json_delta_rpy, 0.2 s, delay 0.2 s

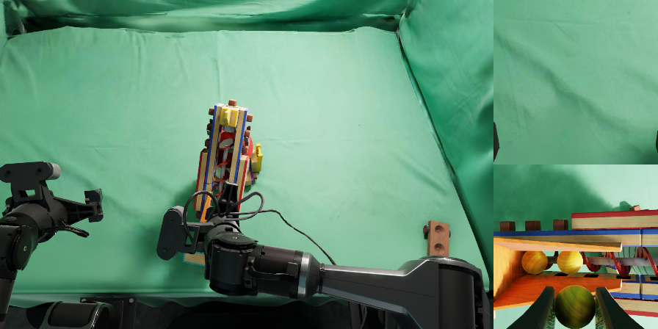R 163 45 185, 45 16 -88, 88 -23 42, 23. L 209 315 201, 60 5 -80, 7 -100 0, 99. Camera 0 0 851, 38 -2 -92, -2 -100 1

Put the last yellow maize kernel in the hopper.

{"right": {"position": {"x": 0.5, "y": -0.1, "z": -0.2}, "grip": 0.00}, "left": {"grip": 1.00}}
